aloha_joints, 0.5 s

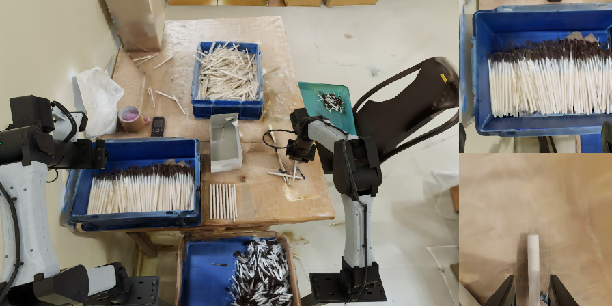R joints 10 134 100 -51 2 26, 455 -253 23, 9 -2 -100, -27 -96 0, 25. L joints 13 76 98 -84 6 11, 270 376 355, 48 0 -88, 2 -100 1, 98. Camera -112 26 950, 55 -2 -84, -2 -100 1
[0.231, 1.331, 1.719, -1.473, 0.109, 0.185, 1.00, 0.181, 2.338, 1.741, -0.883, 0.038, 0.458, 0.25]

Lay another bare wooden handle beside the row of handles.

[0.231, 1.331, 1.719, -1.473, 0.109, 0.185, 1.00, 0.183, 2.341, 1.717, -0.864, 0.040, 0.458, 0.25]
